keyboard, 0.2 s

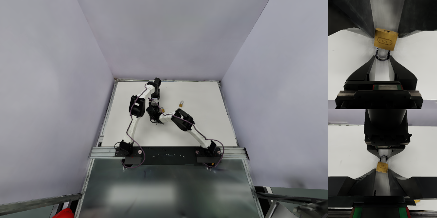R -81 973 633, 1 23 97, 100 0 -1, 37. L -74 970 699, 0 94 33, -100 0 1, 28. Camera 992, 1 86 52, 100 -1 0

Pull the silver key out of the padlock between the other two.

R> x37 L> a2 x28
